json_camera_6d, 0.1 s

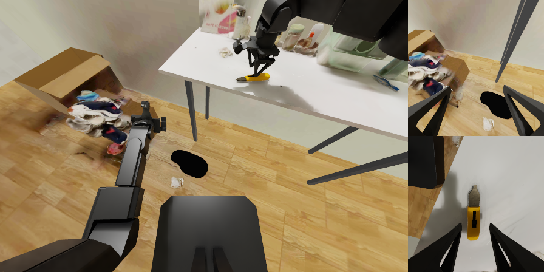R 195 -259 499, -1 44 90, -19 -88 44, 51. L -251 -86 635, -9 -46 88, 99 5 13, 99. Base. Camera 351, 0 -50 -87
{"right": {"position": [0.195, -0.259, 0.499], "rotation": [-0.982, 0.165, -0.088, -0.187, -0.881, 0.435], "gripper": 0.051}, "left": {"position": [-0.251, -0.086, 0.635], "rotation": [0.110, -0.884, -0.455, 0.989, 0.055, 0.134], "gripper": 0.099}, "base": [0.000, 0.000, 0.000]}

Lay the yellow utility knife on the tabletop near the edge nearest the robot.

{"right": {"position": [0.204, -0.268, 0.468], "rotation": [-0.985, 0.158, -0.069, -0.172, -0.912, 0.373], "gripper": 0.052}, "left": {"position": [-0.251, -0.086, 0.635], "rotation": [0.110, -0.884, -0.455, 0.989, 0.055, 0.134], "gripper": 0.099}, "base": [0.000, 0.000, -0.001]}
